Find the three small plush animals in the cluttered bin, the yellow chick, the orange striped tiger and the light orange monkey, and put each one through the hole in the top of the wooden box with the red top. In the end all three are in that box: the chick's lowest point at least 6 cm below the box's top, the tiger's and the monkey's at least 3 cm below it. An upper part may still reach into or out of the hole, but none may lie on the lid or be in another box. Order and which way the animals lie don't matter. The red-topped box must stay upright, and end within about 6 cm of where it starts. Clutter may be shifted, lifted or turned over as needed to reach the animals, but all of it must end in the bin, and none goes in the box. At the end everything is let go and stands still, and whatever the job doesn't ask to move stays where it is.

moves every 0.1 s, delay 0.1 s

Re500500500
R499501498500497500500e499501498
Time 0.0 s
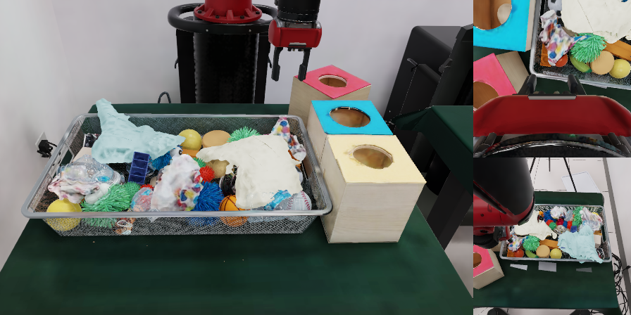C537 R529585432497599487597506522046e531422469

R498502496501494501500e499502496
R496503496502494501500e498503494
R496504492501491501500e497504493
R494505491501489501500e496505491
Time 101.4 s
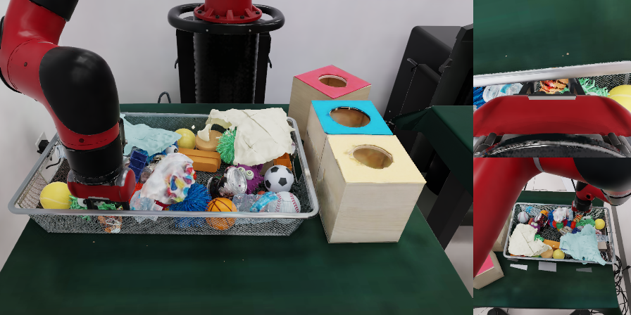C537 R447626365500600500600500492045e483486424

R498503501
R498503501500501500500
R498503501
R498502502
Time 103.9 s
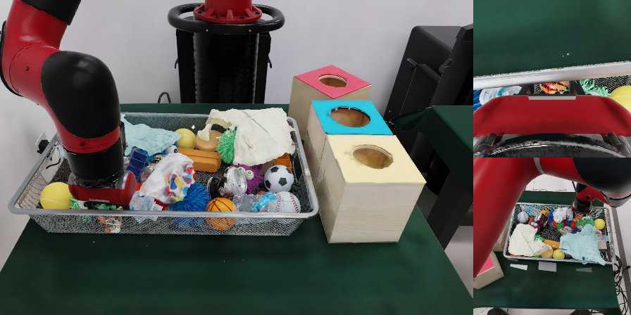C537 R447628365500600500600500491045e482487423

R499499500500501500495
R499499500500501500495
R499500500500500500490
R499500500500500500490
R499500500500500500490
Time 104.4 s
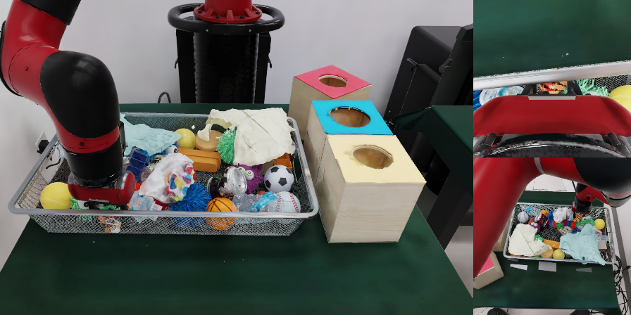C537 R447628365500600500600500491038e482487423

R499500500500500500490
R499499500500500500490
R500500500500500500495
R500500500500500500495
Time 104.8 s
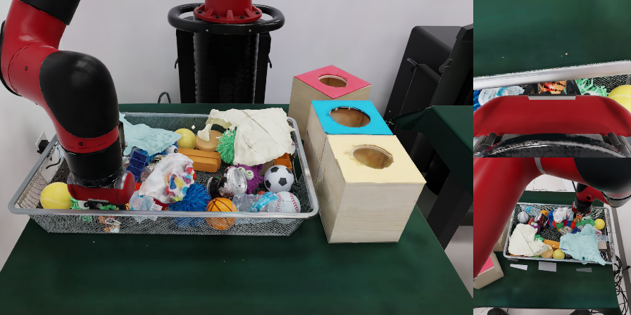C537 R447628365500600500600500490035e482487423

R500500500500500500495
R500499500500500500505
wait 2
R499478498
R497456495
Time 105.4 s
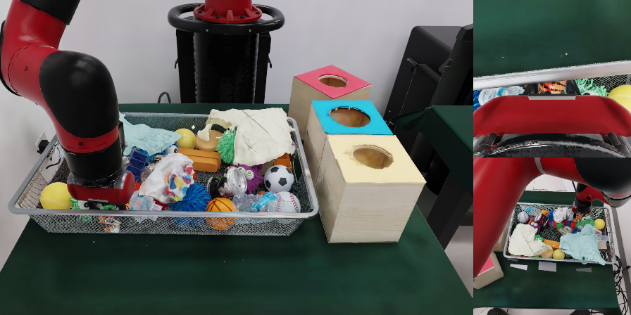C537 R447627366500600500600500490035e482485424

R495442493
R496441494
R502445499
R506448501499501502500
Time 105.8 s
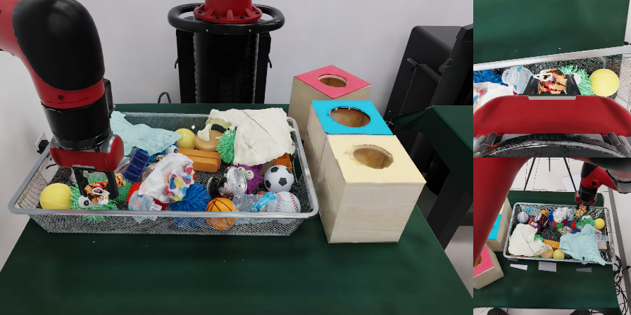C537 R445607364500600500599500490035e485471427

R518455511496506505500
R529461520494511508500
R539466528495512509500
R542467528495511510500
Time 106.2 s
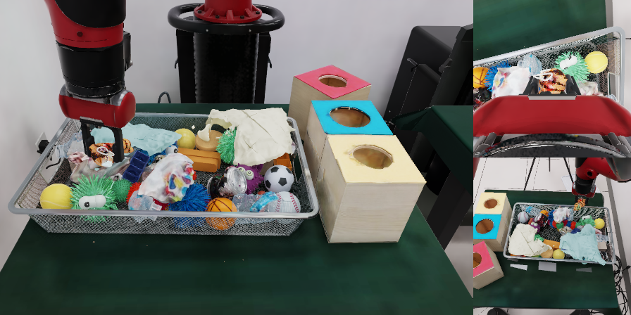C537 R451590369492599494597507477035e498455434

R543467529494511510500
R543467529494511510500
R543467529494511510500
R543467528494510510500
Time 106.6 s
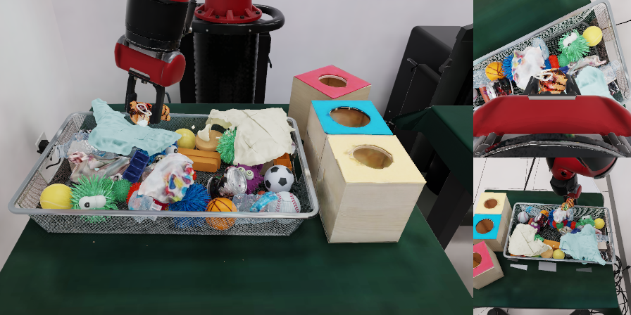C537 R465577381476596488588516456035e524442446

R543468528495510510500
R542468527494510510500
R529480516497504507500
R514494507500499503500
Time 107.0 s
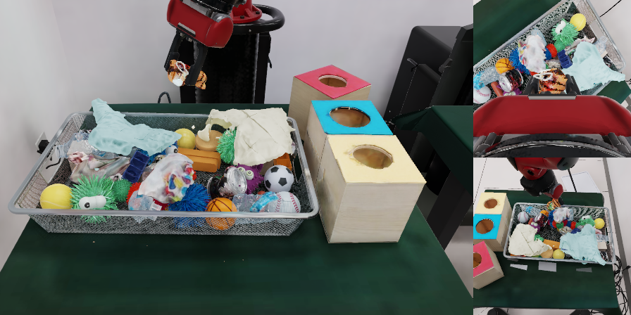C537 R479565391462591485577522441035e550439460

R502500502
R500500500
hold
R506502501e505501502
R523507503498497500500e515502509
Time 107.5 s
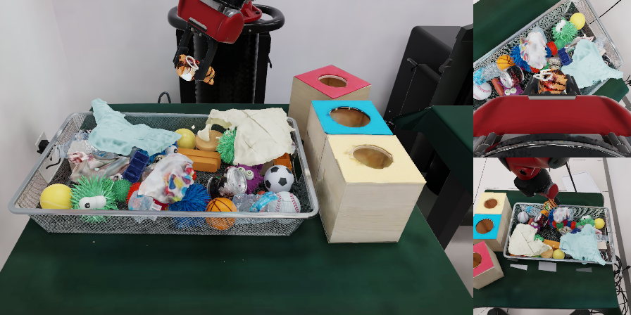C537 R481564392461591485577523441036e555439464

R546513506497493501500e530504519
R569520516497491501500e544506530
R585524523495489501500e554508542
R594527535494487502500e560509554
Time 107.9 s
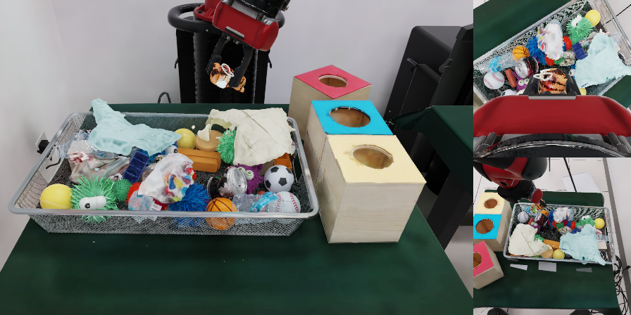C537 R499569394462589476581520446036e566440472

R595527548494485504500e562510565
R592524558494485504500e561511574
R583520565493484505500e556511582
R570516571493484506500e549512587
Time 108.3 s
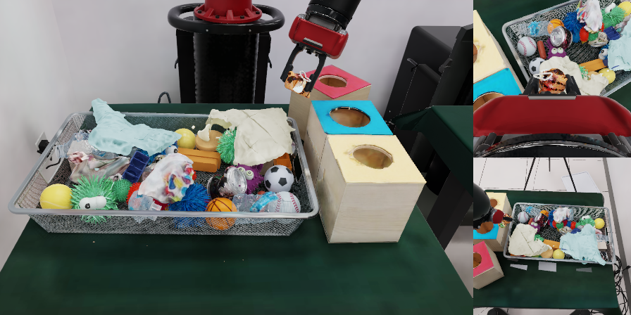C537 R532577410463583458589519458036e588444496

R557511571493485507500e541512588
R544504565492485508500e532511586
R532503562492487507500e523509579
R523501552494488506500e515509566
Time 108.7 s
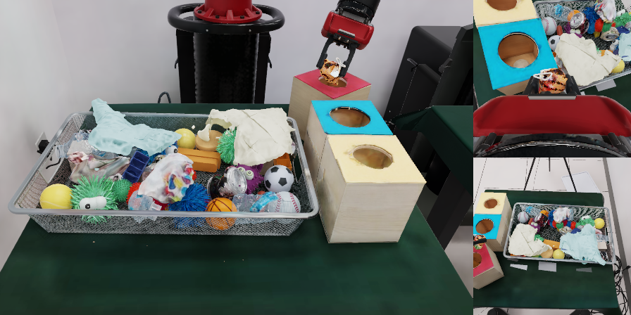C537 R551580434465573441594522472036e602448527

R515499539495491504500e509507551
R508498523497495503500e505504533
R503499511e502502515
R502500504
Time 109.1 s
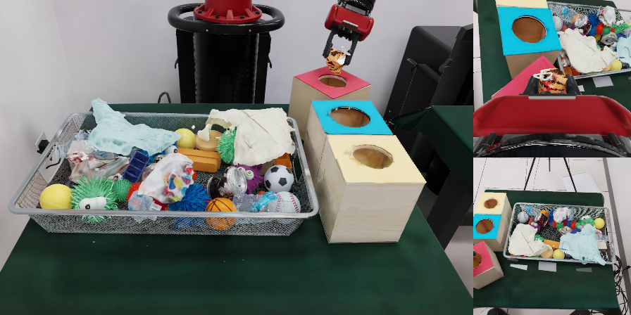C537 R556579447468568434595526480036e605450544

R501500501
R501500501
hold
R501505501
R501509501
R500511501
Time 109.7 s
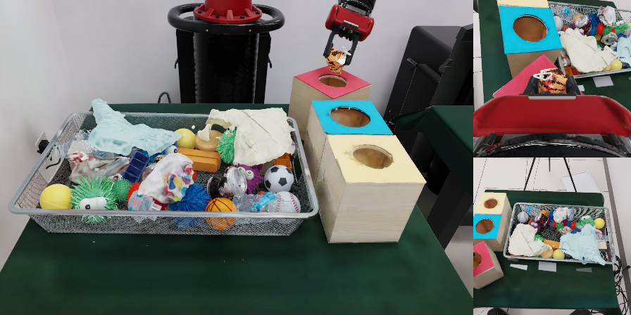C537 R556580447468567434595526480035e606450545

R500510500
R500509500
R501508499
R501506499
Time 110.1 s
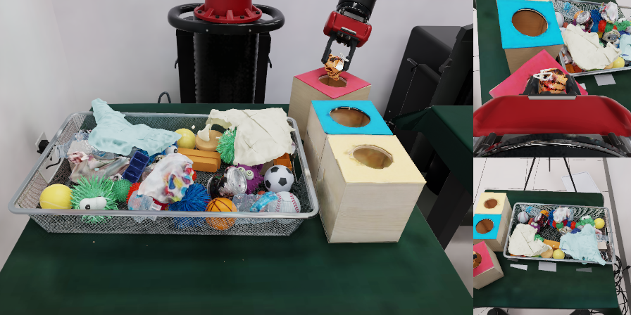C537 R556584448468568434595526480035e607453542

R501505499
R501506500
R502506500
R502505500
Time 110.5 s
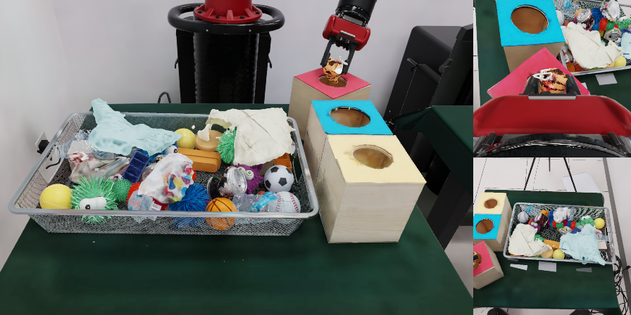C537 R556586448468568434595526480035e607454541

R501504499
R501504499
R501504499
R502504499
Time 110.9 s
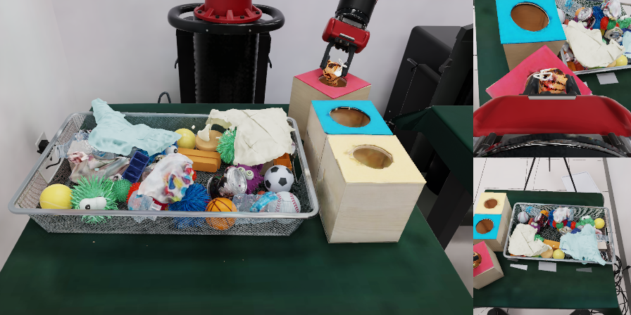C537 R556587448468568434595526480035e608455540

R501504499
R501504499
R501503500
R502503500
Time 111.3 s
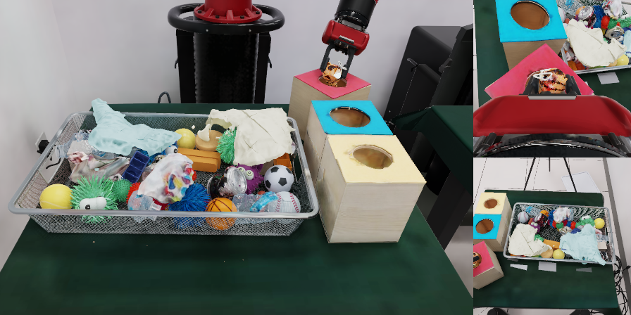C537 R556588448468568434595526480035e608456539

R502503499
R502504499
R501503499
R501503500
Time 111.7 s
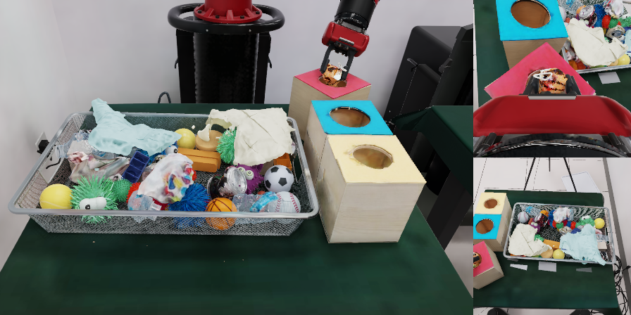C537 R556589448468568434595526480035e609457538

R501503499
R501503499
R502502499
R502501500
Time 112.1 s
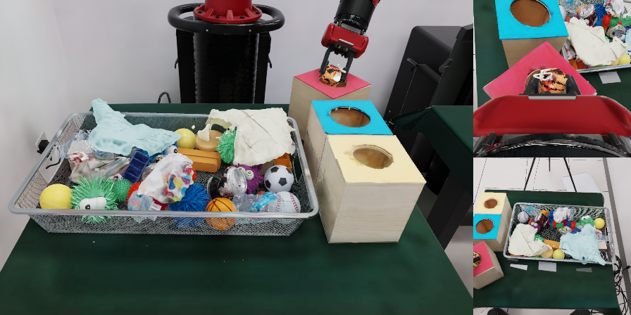C537 R556590448468568434595526480035e609457538

hold
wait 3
R501501500500499499514
R501500500500499500511
R499500499500500500507
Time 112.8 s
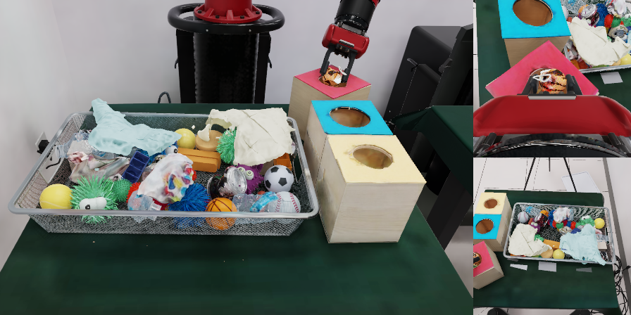C537 R557590448469568433595526481042e609457537

hold
hold
hold
hold
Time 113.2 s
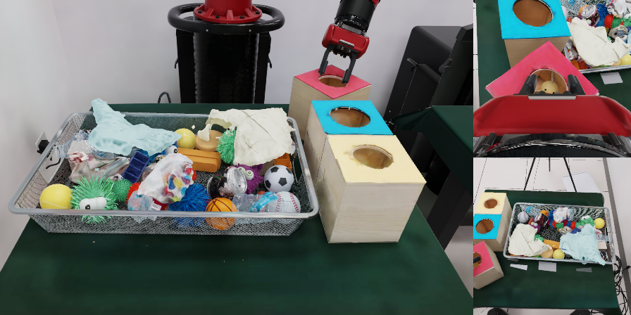C537 R557590448469568433595526481045e609457537

hold
hold
hold
R494481498500500500460
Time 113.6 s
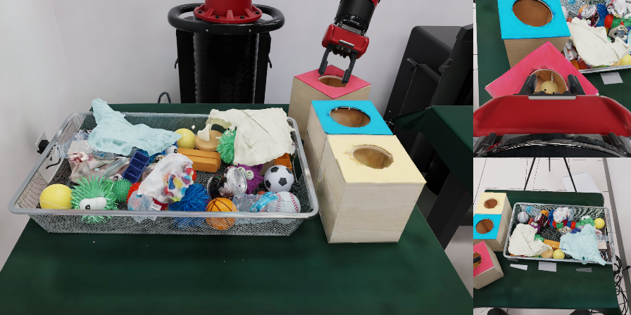C537 R557590447469568433595526481045e608456537

R489462496500500500460
R475456487499501500469
R465463481499501499489
R456467478
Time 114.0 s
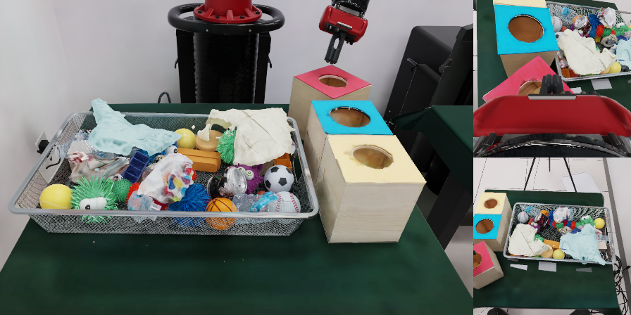C537 R551579445470568433595526483000e602447535

R454467476499503500500
R455467477
R455467478
R454467478
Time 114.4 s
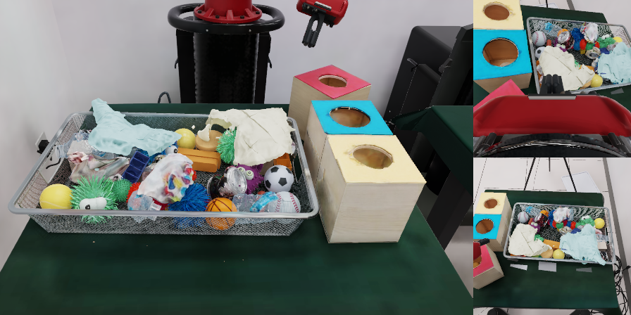C537 R536566437469568433595527483000e590434521

R454467478499503499500
R455466477
R455466476
R454465475
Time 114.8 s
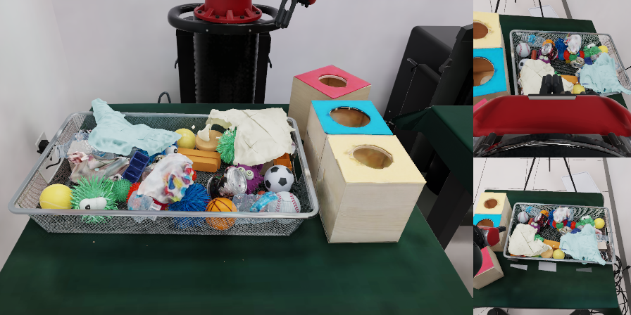C537 R520555430469568434595527483000e573422512

R454465475
R455465475
R455465476
R455465476
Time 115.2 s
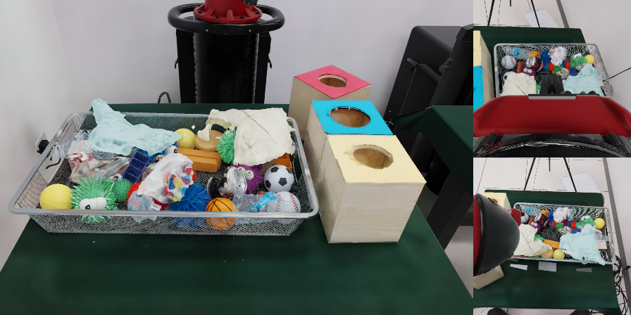C537 R503543422469568434595527483000e556413510

R454464475
R470476483
R486488491
R498499499
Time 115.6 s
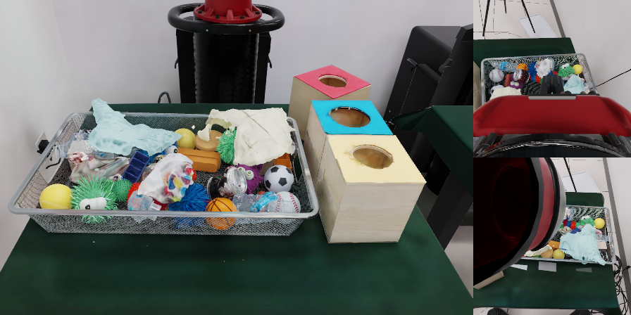C537 R490533415468567433595526480000e542407512

hold
R497500498e498500498
R490502491503500501500e496502488
R479504479505501503500e495505474
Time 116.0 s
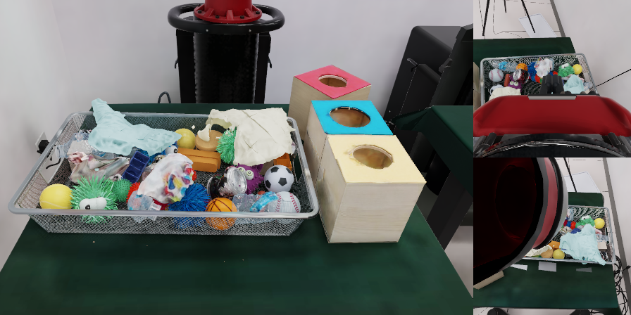C537 R489533414468568434595526481000e541408510

R469507467507502504500e493509458
R459514462510504504500e488513445
R451518456512504504500e482518435
R444527457514505502500e475524429
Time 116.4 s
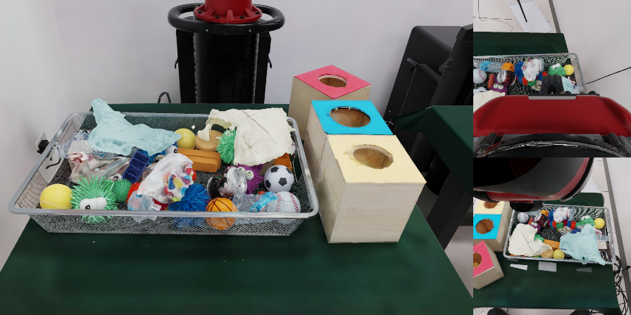C537 R477537401463573443593534483000e537411494

R439535457515506501500e465529425
R434540454515504500500e455535423
R431543452516502498500e446541425
R430553464516505494500e438546429
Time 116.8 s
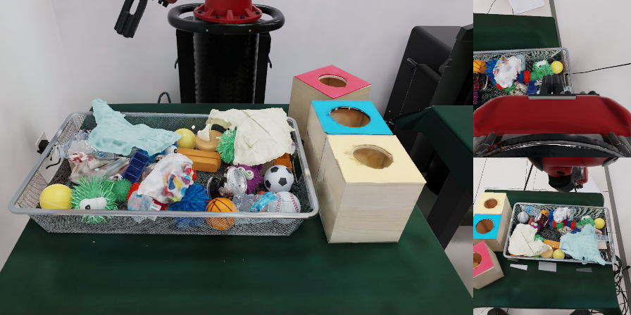C537 R455550384460584463591538487000e523423466

R431557468515504493500e431551436
R433561475514503491500e426555445
R436561480512503489500e424557454
R440561489511504487500e424558464
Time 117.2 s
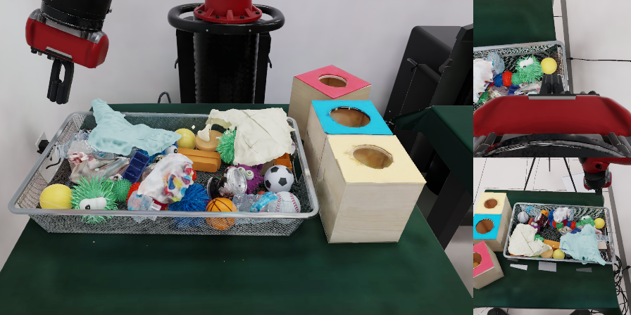C537 R431572372469594484595530492000e498443442

R445558494509503486500e427558474
R451554498506502486500e431555483
R457548503505502487500e439550490
R464540506504503489500e448545495
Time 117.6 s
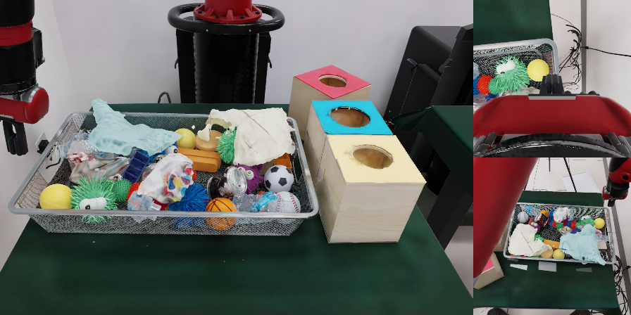C537 R412594370487599497599513493000e472464432

R471532505502502491500e458537499
R479523504501501493500e469527501
R487514503500501496500e481517501
R494505500e492507501
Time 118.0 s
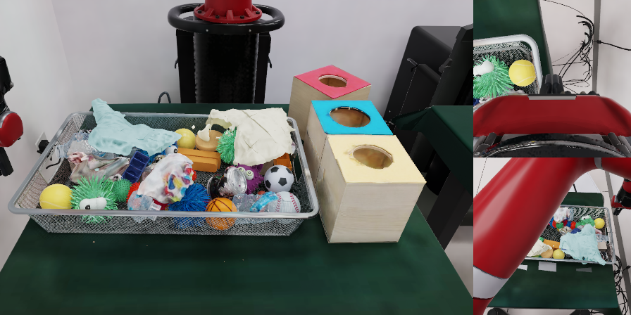C537 R403605372499600500600501491000e457477431

hold
hold
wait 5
R501506500
R501512500
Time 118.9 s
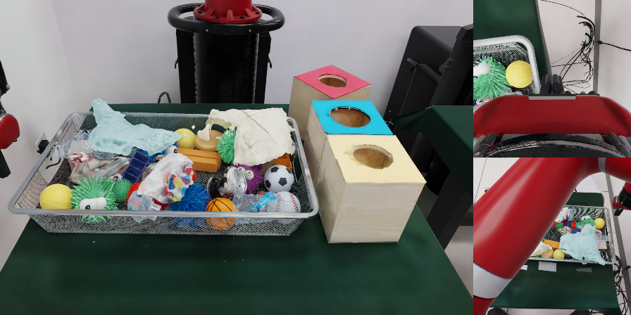C537 R402606372499600500600501491000e455478431

R501516500
R500517500
R499516500
R499515501
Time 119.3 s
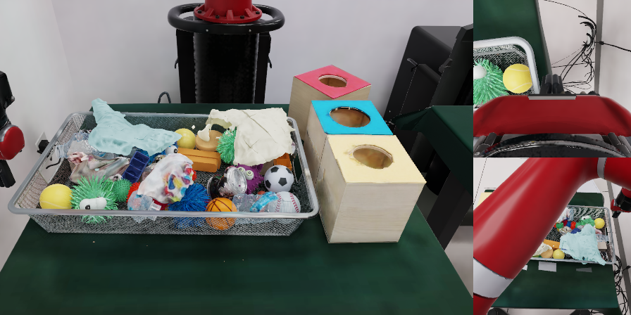C537 R402612371500600500600500491000e455482430

R504511500
R508507499
R511503498
R514502498
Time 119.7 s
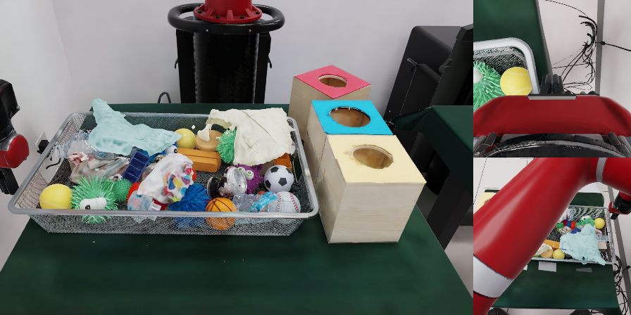C537 R403615371500600500600500491000e455484430

R515501498
R514499497
R512500498
R505494499
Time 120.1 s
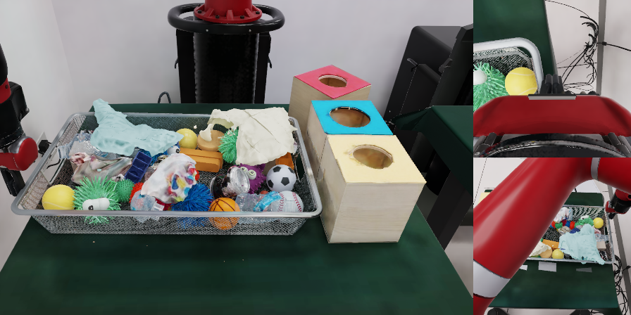C537 R407616370499600499600501491000e457483429

R499487500
R498476500
R499469500
R499478500
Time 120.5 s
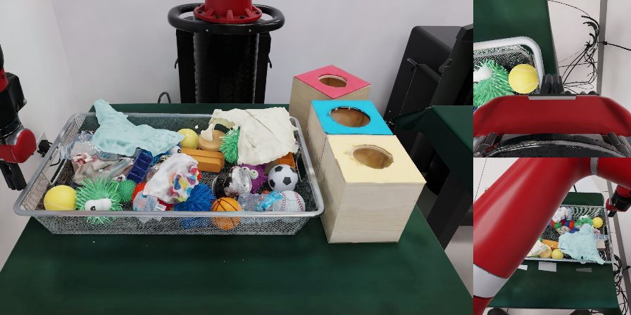C537 R407610370500600500600500491000e458480430

R500491499
R502500501
R502501502
R502501502
hold
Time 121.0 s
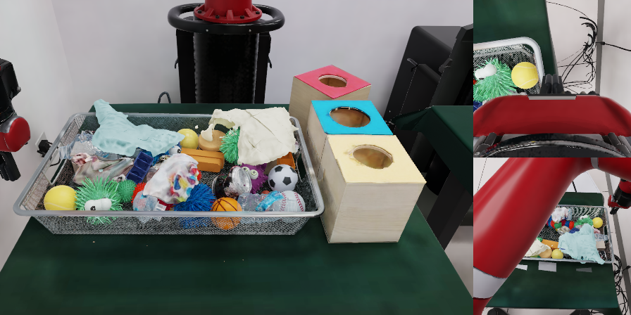C537 R407606370500600499600500491000e459477430

hold
hold
hold
hold
hold
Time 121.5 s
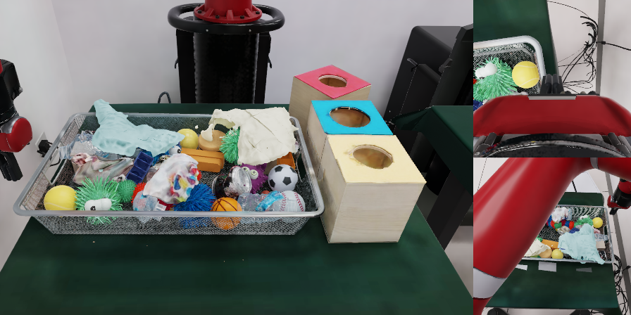C537 R407606370500600500600500491000e459477430

hold
R497505500
R496510500
R495513500
R494512501
R494511500
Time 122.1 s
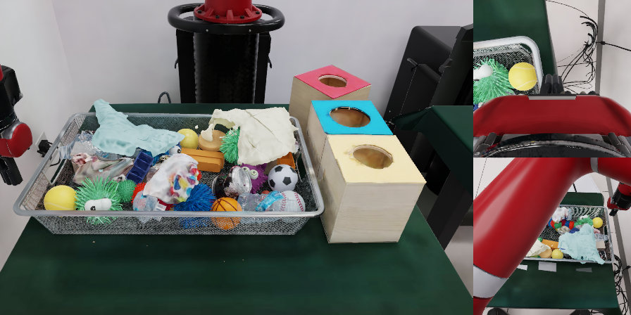C537 R406609370499600500600501491000e458480430

R495510500
R496509500
R496508499
R496508499
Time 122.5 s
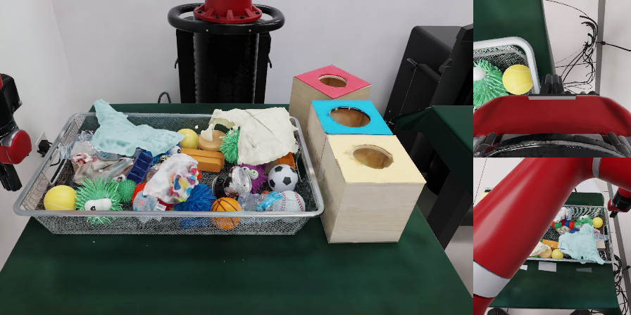C537 R405613370499600500600501491000e457483429

R497507500
R500505500
R502503499
R503503499
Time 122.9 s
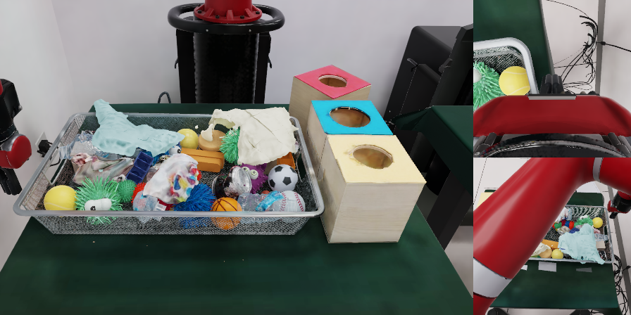C537 R404615370499600500600501491000e456484429

R504503499
R505504500
R505504500
R505503500
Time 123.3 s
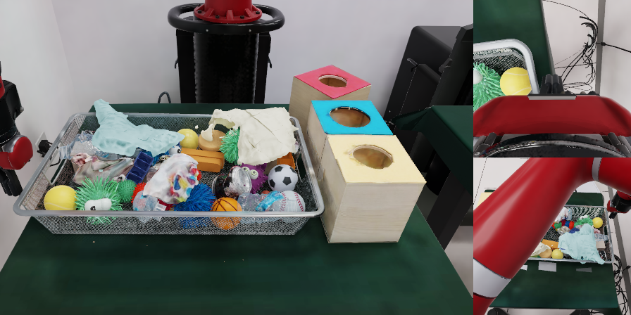C537 R405615370499600500600501491000e456484429

R505503500
R504502500
R504501500
R504501499
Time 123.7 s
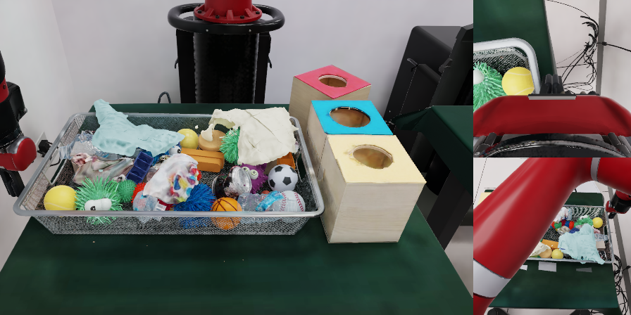C537 R406616370499600500600501491000e457484429

R504500499
R504500499
R504500499
R504500498
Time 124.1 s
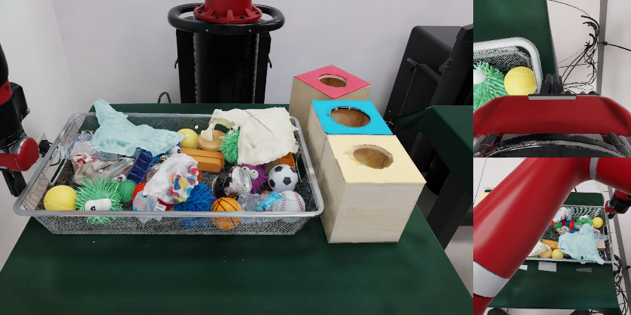C537 R407616370499600500600501491000e457484429

R504500498
R505500499
R505500499
R504501499
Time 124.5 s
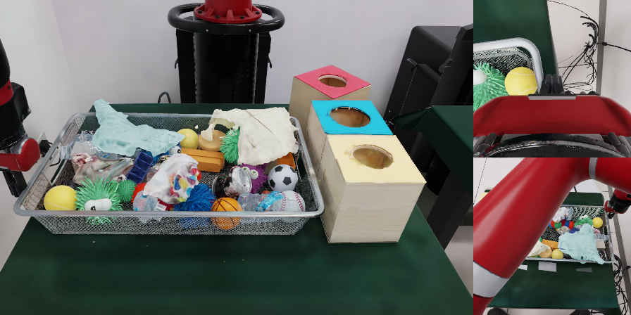C537 R408616370499600500600501491000e458484429

R504501499
R504501499
R504501499
R504501499
R504501499
R503501500
R502501500
hold
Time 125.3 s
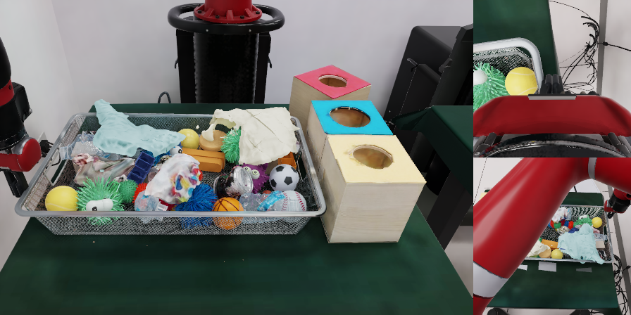C537 R408616370499600500600501491000e458483429

hold
R496480502500500499540
R491460504500500499540
R497447508500500500536
R505446512499500501516
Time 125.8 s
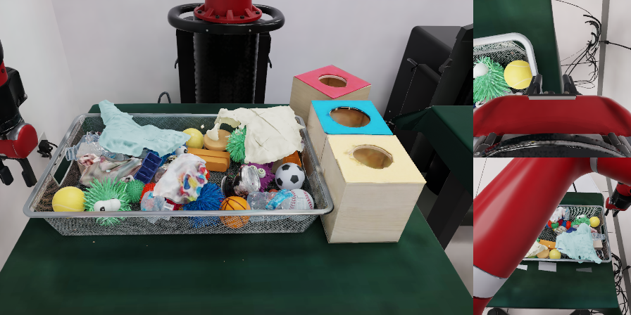C537 R409607371501600500600499491036e459477430

R522453519500498501505
R531459521500496502500
R537463523500495501500
R539464524499495501500
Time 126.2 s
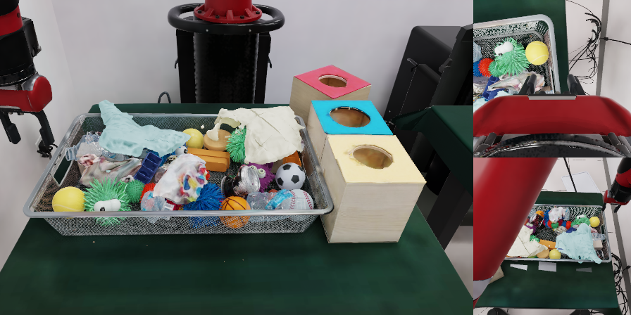C537 R419590378501600501600499495045e467458436

R538464524499495501500
R539464524500495501500
R539464523500495501500
R538464523499495501500
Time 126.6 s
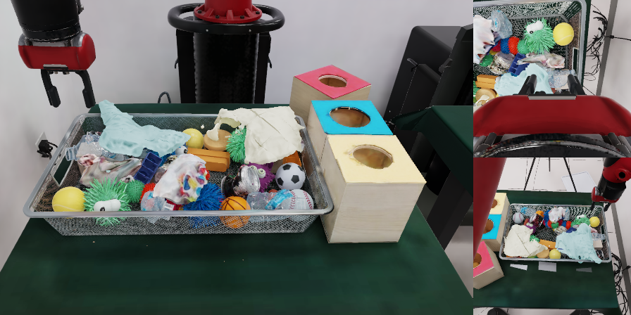C537 R435577388501600501600499501045e479441444

R538464523499495501500
R538464524499496501500
R522477514
R505490505
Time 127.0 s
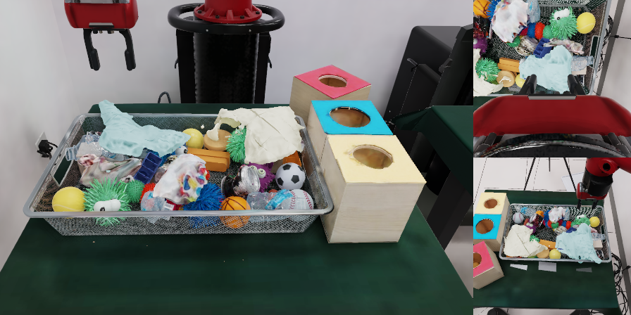C537 R451565396501600500600499507045e491428454

R496499502
R495499502
R495499501
R495499501
R495499501
R495499501
R495499501
R495499501
R496499501
R497499501
